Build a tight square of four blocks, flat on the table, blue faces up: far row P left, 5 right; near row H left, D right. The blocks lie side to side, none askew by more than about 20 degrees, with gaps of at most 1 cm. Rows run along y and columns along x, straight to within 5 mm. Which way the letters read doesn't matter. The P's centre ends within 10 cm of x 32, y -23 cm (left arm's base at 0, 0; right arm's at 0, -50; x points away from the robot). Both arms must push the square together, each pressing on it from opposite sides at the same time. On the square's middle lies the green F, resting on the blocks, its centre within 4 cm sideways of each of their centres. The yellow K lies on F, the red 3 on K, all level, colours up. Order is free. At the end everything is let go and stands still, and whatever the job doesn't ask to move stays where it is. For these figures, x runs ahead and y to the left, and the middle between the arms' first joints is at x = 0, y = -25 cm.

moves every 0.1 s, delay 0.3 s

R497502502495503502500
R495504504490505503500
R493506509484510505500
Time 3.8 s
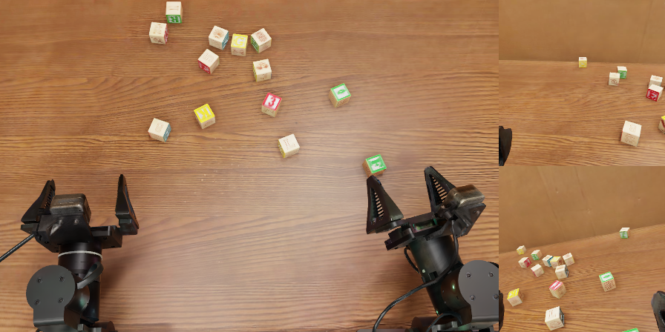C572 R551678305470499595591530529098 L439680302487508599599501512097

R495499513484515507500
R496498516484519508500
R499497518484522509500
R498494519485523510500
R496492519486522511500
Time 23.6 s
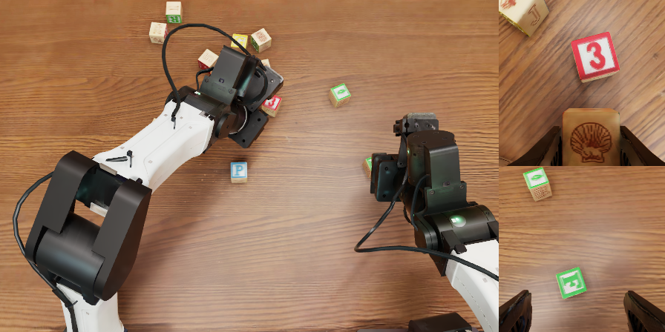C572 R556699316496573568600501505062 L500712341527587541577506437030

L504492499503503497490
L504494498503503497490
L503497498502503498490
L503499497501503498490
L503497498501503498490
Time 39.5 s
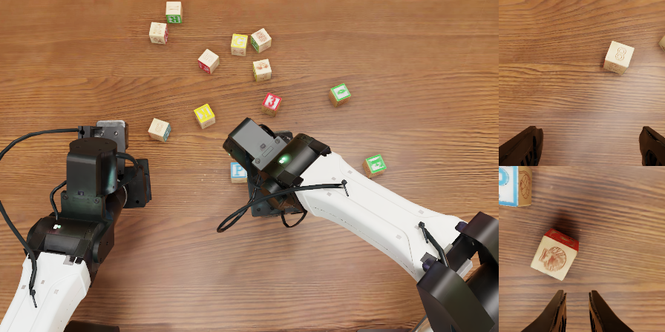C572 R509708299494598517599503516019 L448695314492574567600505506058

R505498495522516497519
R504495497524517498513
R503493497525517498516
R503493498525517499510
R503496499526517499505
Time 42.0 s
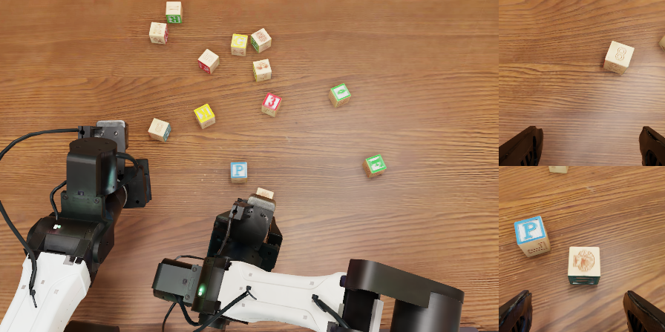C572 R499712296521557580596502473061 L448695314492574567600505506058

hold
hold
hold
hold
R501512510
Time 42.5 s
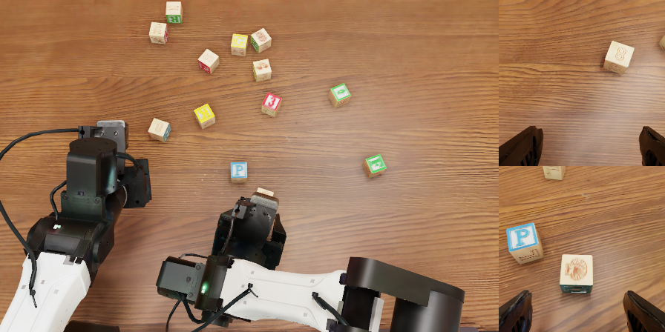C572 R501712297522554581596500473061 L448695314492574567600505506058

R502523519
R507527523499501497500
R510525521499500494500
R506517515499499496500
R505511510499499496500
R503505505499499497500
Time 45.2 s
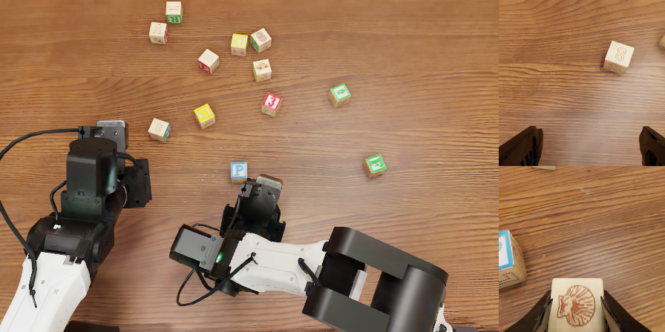C572 R504720307524557579596498472029 L448695314492574567600505506058

R494493505473489508490
R494495504472488507490
R491492504473488509490
R488489505473488511490
R488491504473488511490
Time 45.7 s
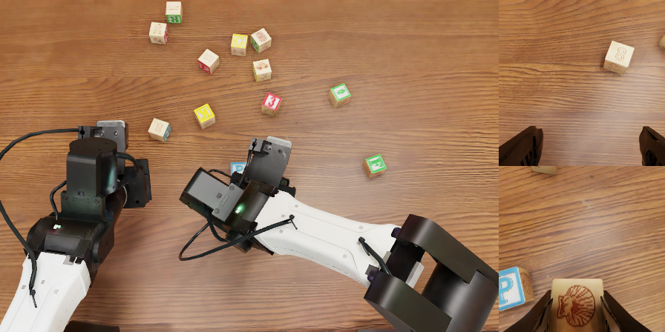C572 R506713312518578560597496476029 L448695314492574567600505506058

R488494504473488510490
R490498503472488509490
R490498503472489510490
R489496504473489511490
R488495504474490512490
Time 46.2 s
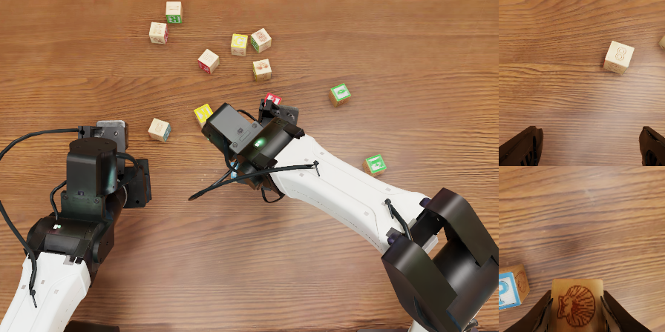C572 R508710315510595531599494486029 L448695314492574567600505506058

R488495504474490512490
R489495504474490512490
R489503499477492511490
R488510494482493511490
R489512489485495509490
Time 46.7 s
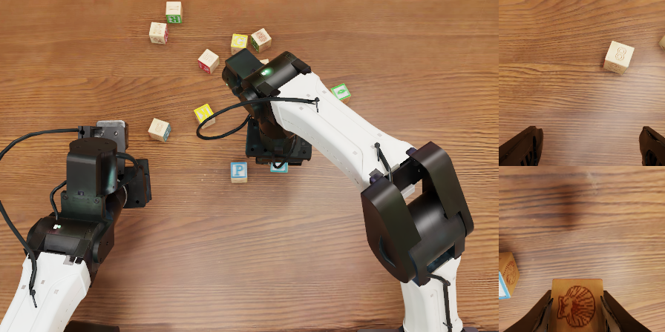C572 R511709317505600495600494496029 L448695314492574567600505506058

R490508490487496507490
R490504492492498507490
R489502493496499506490
R490500492498500506490
R491502489498500505490
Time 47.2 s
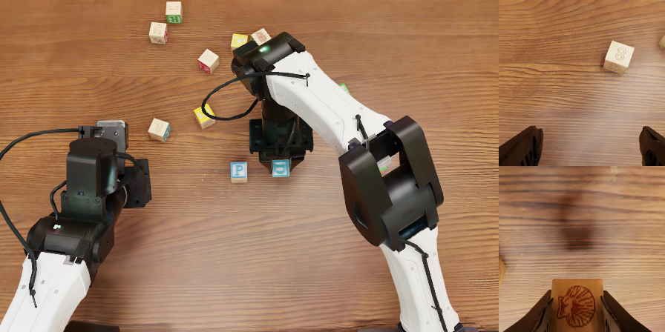C572 R511714315503596472600498504029 L448695314492574567600505506058

R492501487498500504490
R491499487498500505490
R490495490499501505490
R490491492500500505490
R489489494500500506490
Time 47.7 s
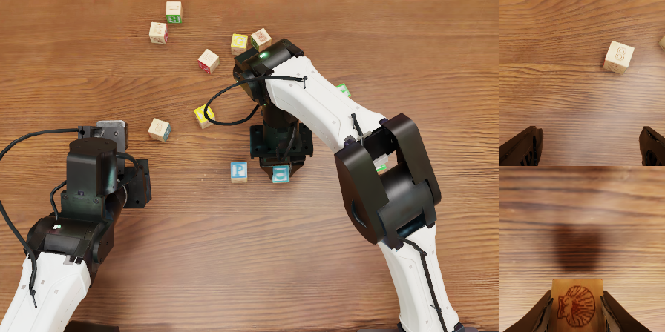C572 R511718313503595470600498504029 L448695314492574567600505506058

R489488495500500506490
R488488495501500506490
R488488495501500505490
R490488496501500505490
R493490498501501504490
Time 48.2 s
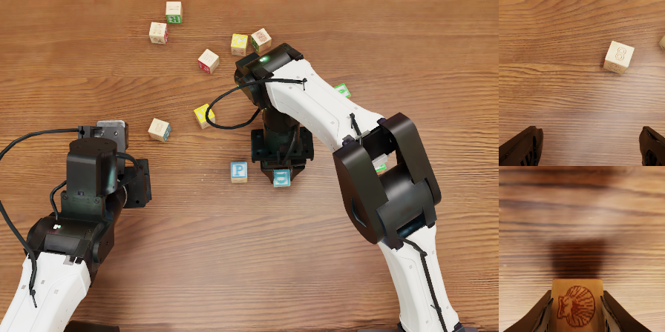C572 R512719312503595469600499504029 L448695314492574567600505506058

R497494499
hold
hold
hold
hold
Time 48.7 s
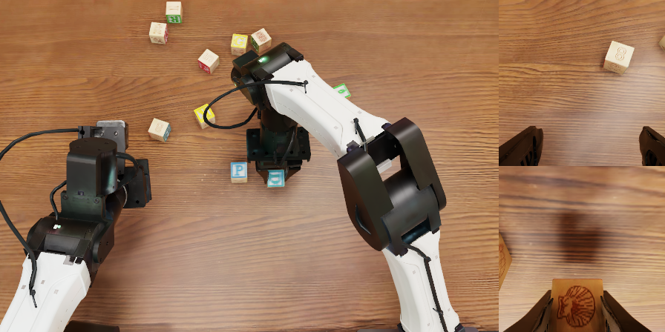C572 R509716311498595470600504504029 L448695314492574567600505506058

hold
R501504498
R501507494
R500508492
R499507491
R498505493
R499503495
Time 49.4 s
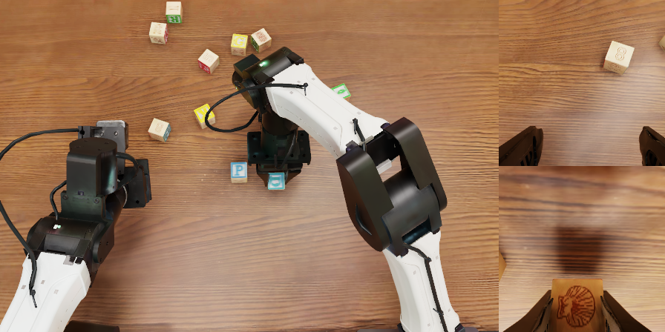C572 R509718310498595469600503504029 L448695314492574567600505506058

R499501497
R499500498
R499500499 L501500501497505503500
L502501503495510506500
L503500508493516510500
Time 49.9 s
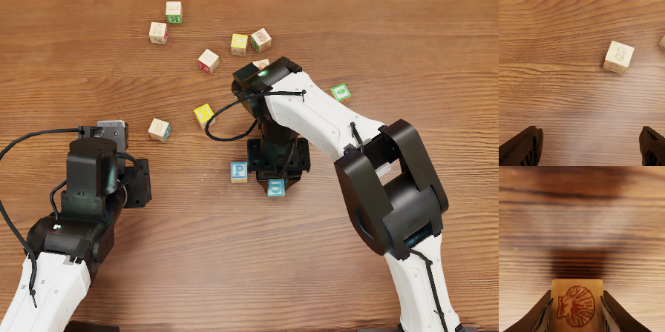C572 R509720308498595470600503503029 L448695314492574567600505506058

L505495515494520512500
L506494518494523513500
L506495518493524514500
L507496517493525514500
L509496518493525514500
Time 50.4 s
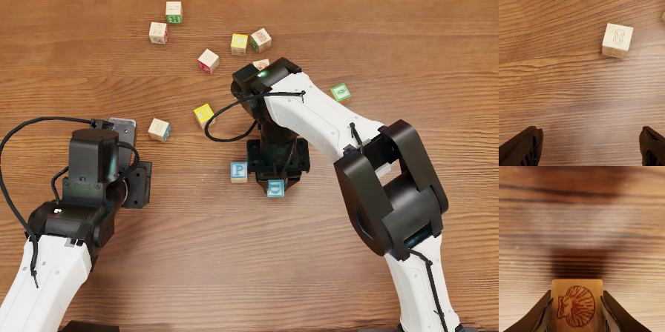C572 R509720308498595470600503504029 L449697315493580560598515491058

R499500500500500500523 L509496518493526514500
R499500500500500500523 L509496518493526514500
R500500500500500500515 L509497518493526514500
L509497518493526514500
L508498518493525515500
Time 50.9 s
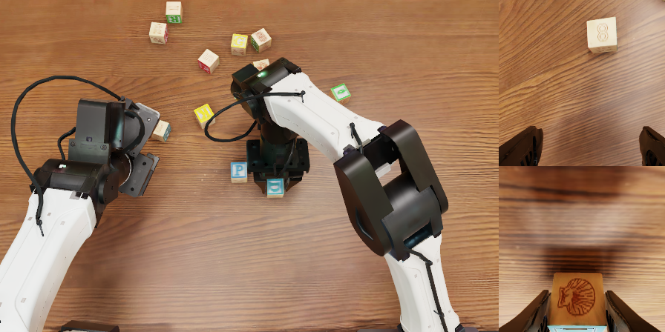C572 R509720308498595470600503504043 L450698319495587549588527461058

L507498518493525515500
R499488504 L506498518494525515500
R498477508501500501500 L505499518494525515500
R500464514503501501500 L505499517493525515500
R504459517503503502500 L505499517493524515500
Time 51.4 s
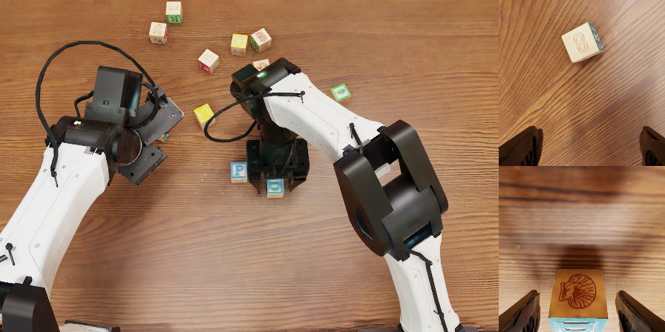C572 R509720308498595469600503504051 L453699323494592539567533433058

R505466514503502502500 L504499515496518512500
R506475514505502502507 L504499515496519512500
R507482510506501500507 L504500514494520513500
R515490505511500499507 L505501517492523515500
R524495503517499499500 L505501518492524516500
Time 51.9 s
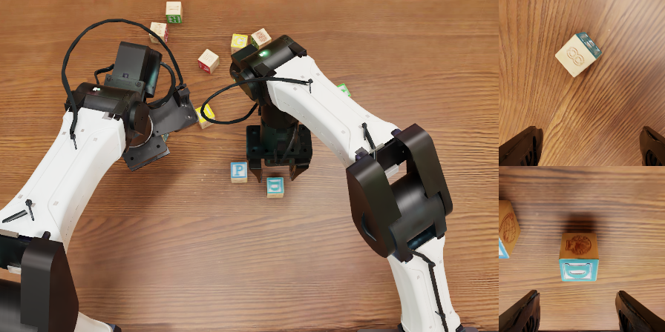C572 R509708310498595470600503502053 L454699327489594532541533415058

R534495501520499498500 L505501518492524516500
R541493501521499497500 L505501518492524516500
R547493505522500496500 L505501518492524516500
R550493508523500495500 L504501517492525516500
R551494509523500495500 L504502517492525516500
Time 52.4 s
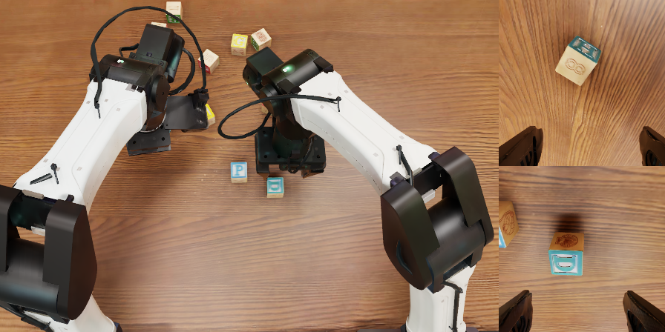C572 R513705310493599488600507504061 L455700331481595524512526404058

R551494508523499494500 L504502517491525516500
R552495507522499494500 L504507515492523515500
R552495506522499493500 L503511512492522514500
R551495505521499493500 L502518508495515510500
R547496504519499493500 L501520507497510507500
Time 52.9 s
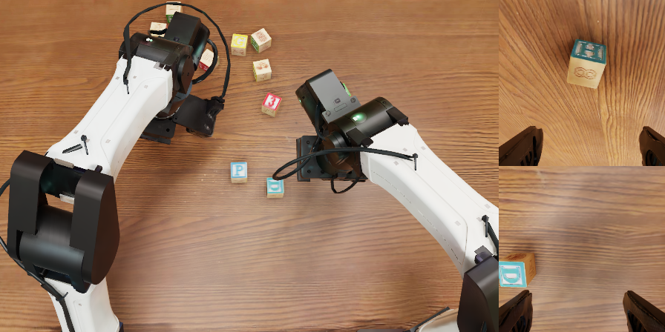C572 R529702312491597522600508504061 L456701336471594519480514403058

R537499503513499493500 L501518505499505504500
R531501501510499493500 L500516499497504504500
R528502501509499494500 L500513497497503504500
R527501501508500495500 L501511498497502503500
R523501502507500495500 L501510498497502503500
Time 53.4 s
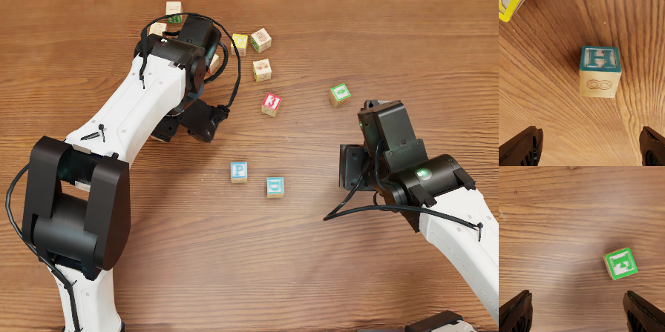C572 R544700315492587549600506505061 L457705339467592521466509407058

R519502501505499495500 L501510498497502503500
R515504500503499496500 L501509498498502503500
R514503500504500496500 L502507498498501502500
R514503501506500497500 L501504499
R515503500507500497500 L500502499
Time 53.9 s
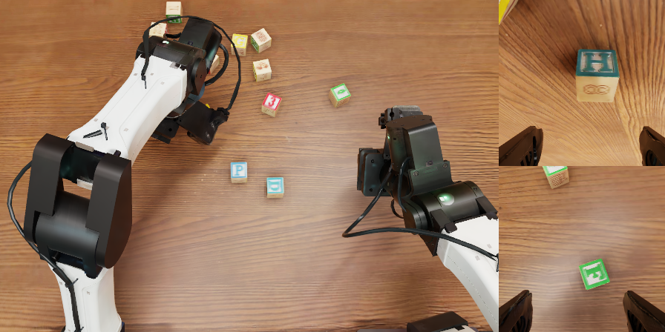C572 R551699316494580560600504505061 L457707339466592520464507407058

R515504500506500497500
R511505499503500497500
R508505499
R506505499
R506505500
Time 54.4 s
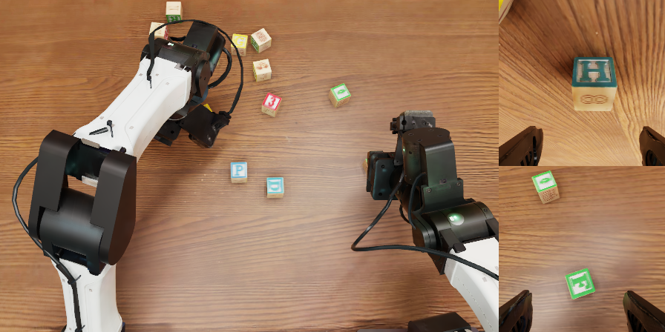C572 R554698316494573568600503505061 L457708338464592519463505407058

R506505500
R506505500
R504504500
R503504500
R502503500
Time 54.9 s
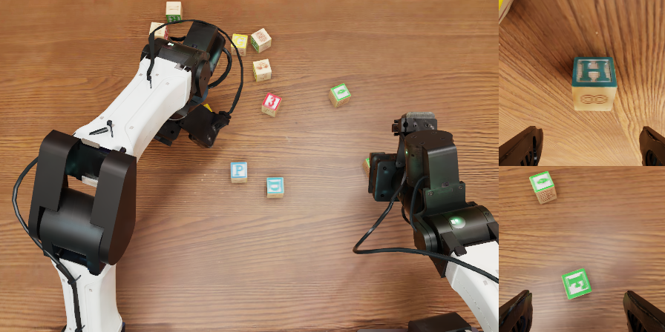C572 R555698316495573568600502505061 L457708338464591519463505407058

R501503500
R500503500
hold
hold
hold
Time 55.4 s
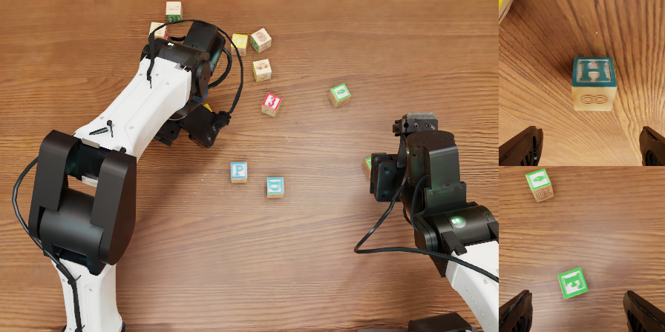C572 R556699316496573568600501506061 L457708338464591519463505407058

hold
L501510500
L501520499
L502527498
L502529497
L501524497
L501518498
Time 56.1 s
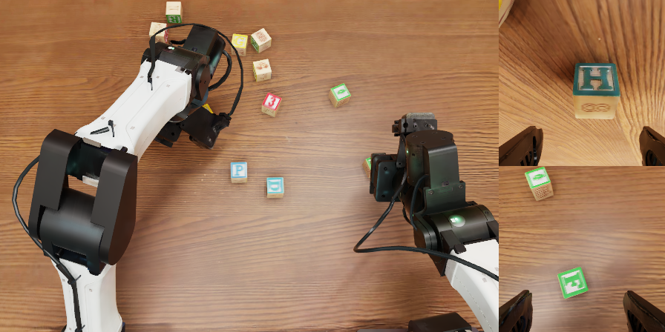C572 R556699316496573568600501506061 L457711338465591520463506407058

L500511499
L501507500
L501506500
L501505500
L501505500
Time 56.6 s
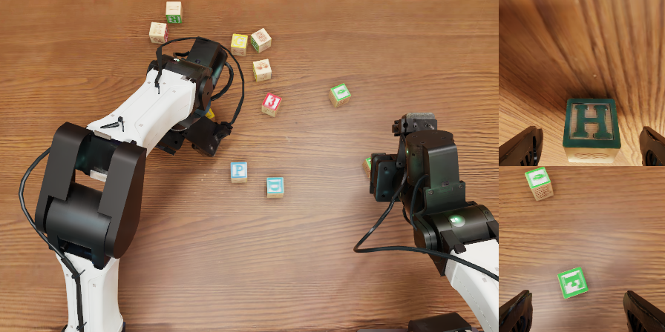C572 R556699316496573568600501506061 L457717338465592519463505407058

L500505500
L500505500
L500503500
L500501500500501500460
L500500500501501500460
L500499500500501500480
L500499500500501500488
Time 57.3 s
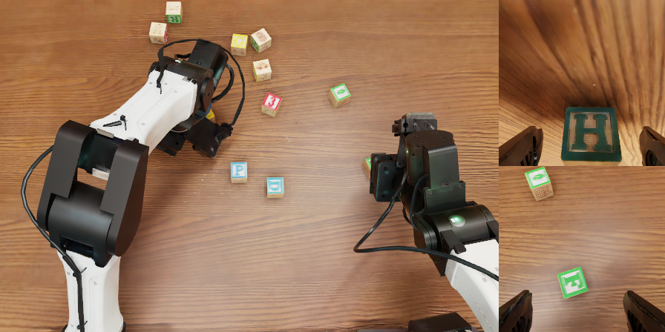C572 R556699316496573568600501506061 L457719337465592519463505407047

L500499500500500499488
L500499500500500500488
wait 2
L497481505504497496490
L494462510508493493490
L499459504511489488490
L504459500515485484490
L517469492516484482490
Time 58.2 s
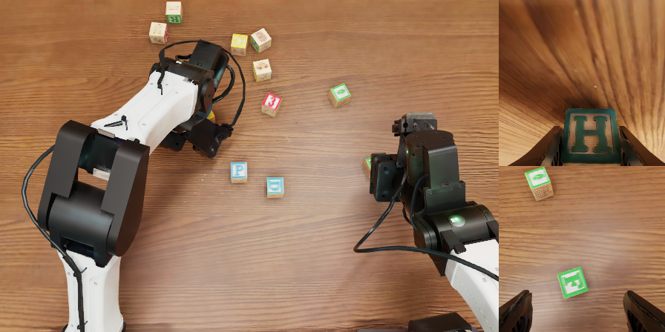C572 R556699316496573568600501506061 L457719337465592519463505407029

L527482485514485481490
L526491483512483481490
L525494483511483481490
L520494484511481481490
L518494485511480482490
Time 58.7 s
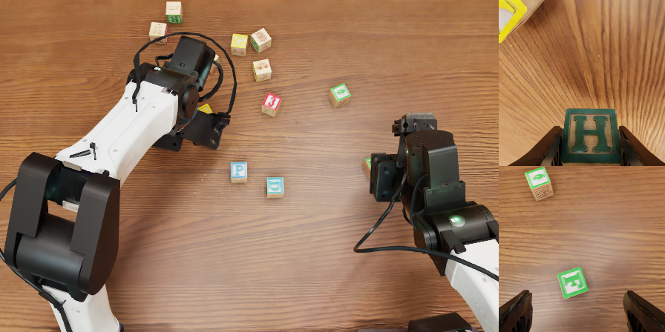C572 R556699316496573568600501506061 L460710334477593528481524405029

L519491485512480481490
L520488486513480481490
L520486486513480480490
L520485487513480480490
L519486487513480480490
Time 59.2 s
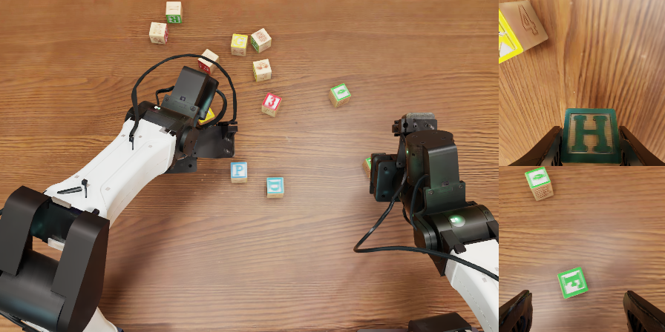C572 R556699316496573568600501506061 L467712326489592537507538408029

L519486487512479480490
L518487486512479479490
L518487487512479479490
L516487487512479480490
L515487487512479480490
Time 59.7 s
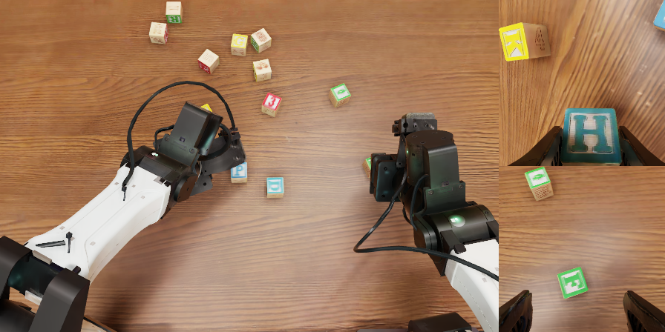C572 R556699316496573568600501506061 L474709320500586551536548420029

L513486488513478481490
L512486489513477481490
L511486490513476481490
L509486490513476481490
L508486490513476481490
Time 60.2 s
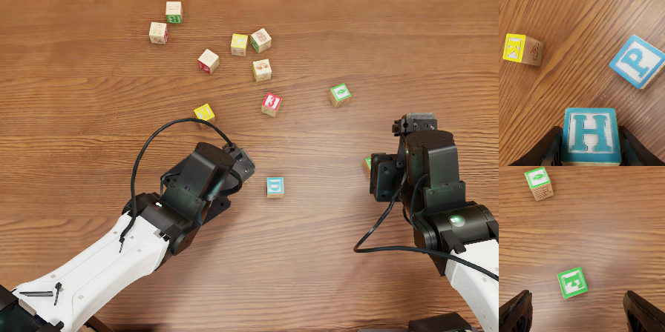C572 R556699316496573568600501506061 L482708313509576564562546437029

L508486491514475481490
L507485492514475480490
L506485492514474480490
L505486492514474480490
L505487492515474480490
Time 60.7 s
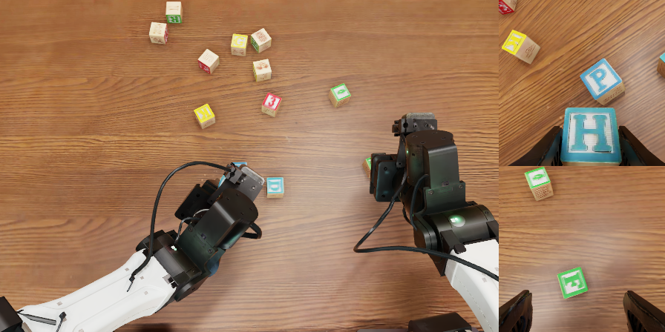C572 R556699316496573568600501506061 L489706306509565576583537458029

L504495494515474481490
L503501495515474480490
L499508503514476483490
L495510508512479485490
L493510511510483489490
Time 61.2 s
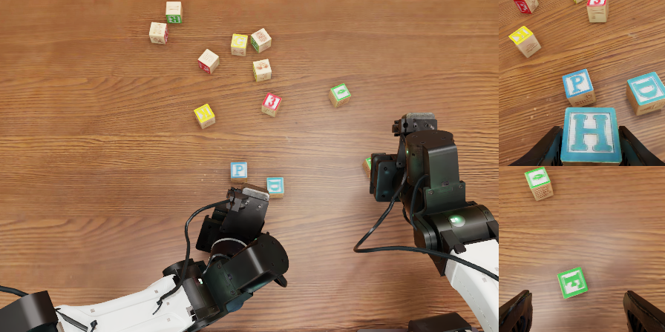C572 R556699316496573568600501506061 L496705300504551586597520484029

L494505507507488493490
L494503507505492497490
L495501509505494498490
L495502510504496500490
L493504509502496502490
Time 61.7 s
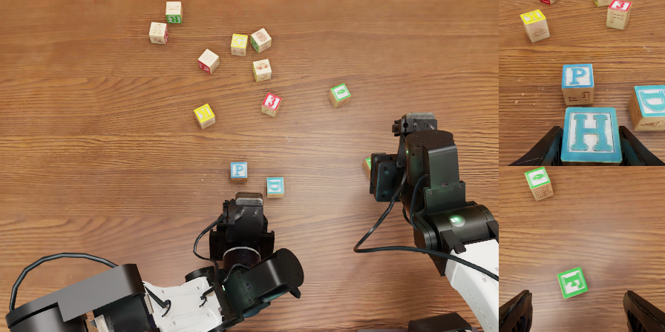C572 R556699316496573568600501506061 L497711302495543590600505503029

L492503510502497503490
L494503510502497502490
L495504509501498503490
L496503506501499503490
L497501504
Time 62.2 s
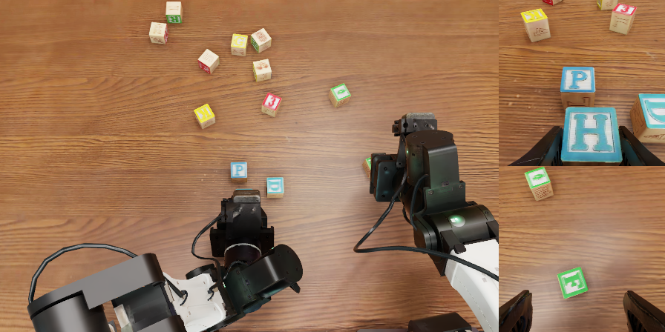C572 R556699316496573568600501506061 L497713304494541591600500506029

L497500503
L496500503500499503490
L497499503
L497499503
L498498503
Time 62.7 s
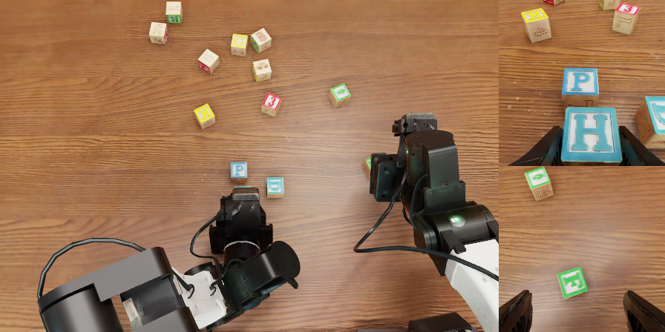C572 R556699316496573568600501506061 L497714305494540591600501506029

L499498502
L500498502
L501497502
L501497502
L502497502
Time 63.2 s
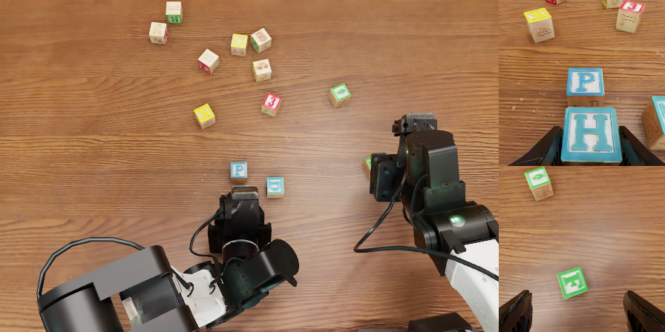C572 R556699316496573568600501506061 L496714306493541591600503507029

L502497502
L501500505
L500504508
L499509510
L499513508
L500513505
L501512503
L502509501
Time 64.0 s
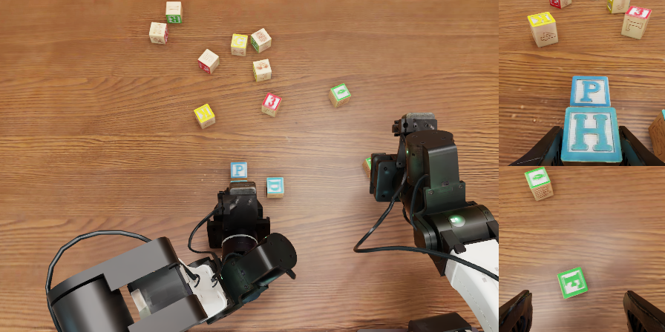C572 R556699316496573568600501506061 L495715309490539592600502509029

L502506499
L503504498
L503504499
L503504499
L503504498
